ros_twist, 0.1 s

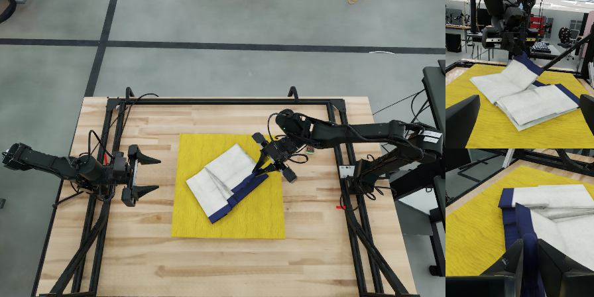R -1 -89 185, -51 74 -43, 83 56 -3, 11. L -13 222 205, 3 -100 -1, -100 -4 9, 80. Camera -306 15 1041, 41 0 -91, 0 -100 0

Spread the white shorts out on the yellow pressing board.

right_twist: {linear: {x: 0.069, y: 0.041, z: 0.042}, angular: {x: -0.26, y: 0.37, z: -0.01}}
right_gripper: {position: 0.000}
left_twist: {linear: {x: 0.000, y: 0.000, z: 0.000}, angular: {x: 0.00, y: 0.00, z: 0.00}}
left_gripper: {position: 0.080}
